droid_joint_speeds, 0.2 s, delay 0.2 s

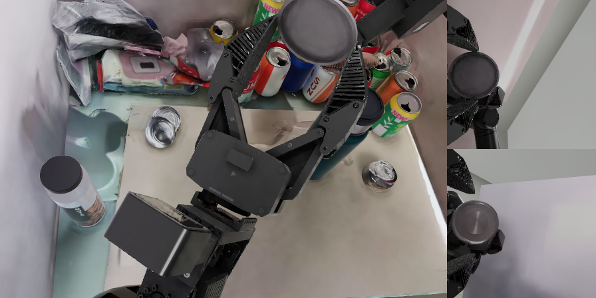R joints -116 -21 131 -71 -141 57 77, 382 64 478, -46 89 6, 11 12 -99, 86. L joints 31 17 -11 -150 27 -1 -8, 372 76 480, 78 -45 43, -58 -77 25, 71. Camera 154 203 706, 42 -15 -89, -7 -99 14

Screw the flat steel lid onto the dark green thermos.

[-0.01, 0.01, 0.00, -0.02, -0.04, -0.01, -0.03, 0.07, 0.00, 0.00, 0.00, 0.00, 0.00, 0.00, 0.00, 0.67]
